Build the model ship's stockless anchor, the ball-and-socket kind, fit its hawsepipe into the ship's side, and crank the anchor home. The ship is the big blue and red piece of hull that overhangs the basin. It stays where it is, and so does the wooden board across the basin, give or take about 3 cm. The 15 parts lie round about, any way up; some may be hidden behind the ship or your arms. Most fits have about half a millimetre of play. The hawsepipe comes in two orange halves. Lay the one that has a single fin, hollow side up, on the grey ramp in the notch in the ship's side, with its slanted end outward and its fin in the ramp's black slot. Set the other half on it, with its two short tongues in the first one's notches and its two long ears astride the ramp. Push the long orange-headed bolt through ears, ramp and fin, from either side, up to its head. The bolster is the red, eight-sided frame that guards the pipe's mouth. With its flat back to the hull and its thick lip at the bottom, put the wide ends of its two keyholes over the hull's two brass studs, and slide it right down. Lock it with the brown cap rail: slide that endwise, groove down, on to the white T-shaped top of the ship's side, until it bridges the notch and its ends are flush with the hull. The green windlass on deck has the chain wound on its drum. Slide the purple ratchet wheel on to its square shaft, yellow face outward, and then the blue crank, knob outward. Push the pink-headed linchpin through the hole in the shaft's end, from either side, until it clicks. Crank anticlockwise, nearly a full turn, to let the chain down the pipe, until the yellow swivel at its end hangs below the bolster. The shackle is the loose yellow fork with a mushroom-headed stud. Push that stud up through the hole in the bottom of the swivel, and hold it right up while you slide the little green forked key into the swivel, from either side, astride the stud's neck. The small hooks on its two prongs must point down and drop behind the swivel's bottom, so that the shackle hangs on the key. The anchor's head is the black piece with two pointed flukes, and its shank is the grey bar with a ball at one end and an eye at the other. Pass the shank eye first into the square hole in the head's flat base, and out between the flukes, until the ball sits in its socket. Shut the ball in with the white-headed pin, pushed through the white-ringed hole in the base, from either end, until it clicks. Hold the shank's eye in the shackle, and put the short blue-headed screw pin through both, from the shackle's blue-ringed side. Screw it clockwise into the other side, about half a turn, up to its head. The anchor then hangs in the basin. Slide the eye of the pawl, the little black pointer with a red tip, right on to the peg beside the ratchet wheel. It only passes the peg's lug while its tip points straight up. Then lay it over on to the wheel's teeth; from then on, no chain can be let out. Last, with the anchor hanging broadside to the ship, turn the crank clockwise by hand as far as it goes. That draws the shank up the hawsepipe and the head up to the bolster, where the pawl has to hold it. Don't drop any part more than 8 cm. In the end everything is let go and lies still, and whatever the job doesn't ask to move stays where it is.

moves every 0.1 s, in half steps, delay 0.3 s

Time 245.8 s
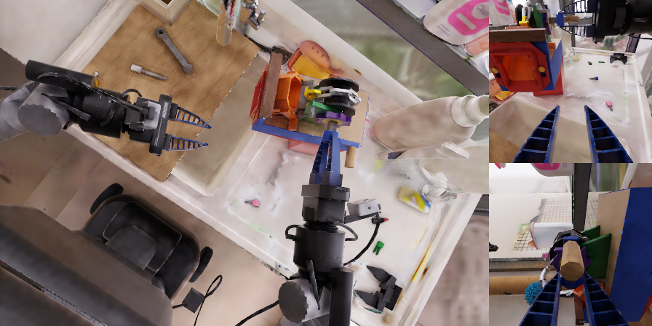C580 R561626279515500599500600500028e525643149 L504650281597517483483500402033e376651270

R502500514
R502500512
R501500507
R501500504
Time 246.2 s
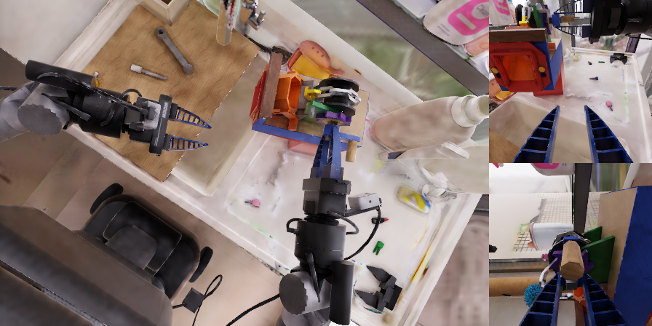C580 R561626282515500599500600500028e526645152 L504650281597517483483500402033e376651270

hold
R500500503
R501500504
R501500504
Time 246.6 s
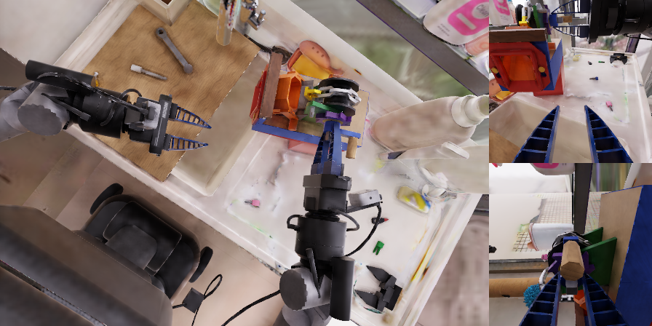C580 R561626283515500599500600500028e527645153 L504650281597517483483500402033e376651270

hold
hold
hold
hold
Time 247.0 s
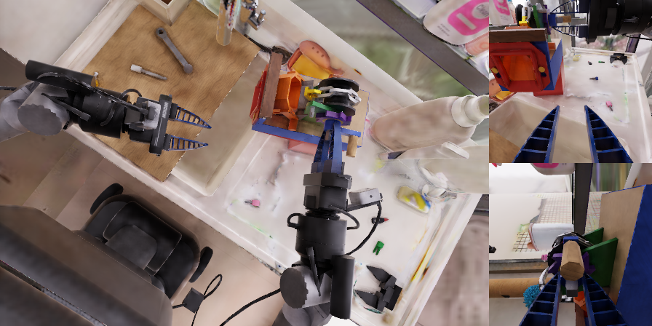C580 R562626284515500599500600500028e527645154 L504650281597517483483500402033e376651270

R500500500502498499514
R500500500502498499508
R500500500500500500506
hold
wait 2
